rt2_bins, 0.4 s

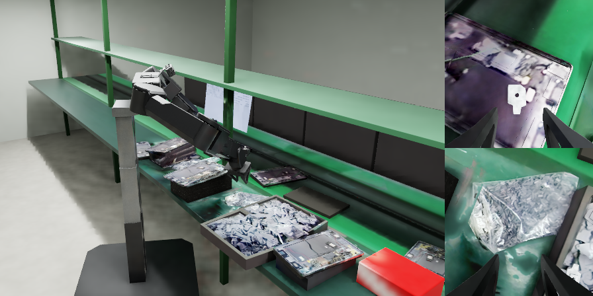R 386 -228 126, 28 29 -91, 78 -63 4, 44. L 339 434 73, 56 -38 -74, -57 -83 0, 45. Camera 95 -1756 842, 13 93 -34, 99 -13 0

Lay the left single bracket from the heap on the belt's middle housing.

0 141 94 121 143 119 110 141 128 128 128 128 128 128 138
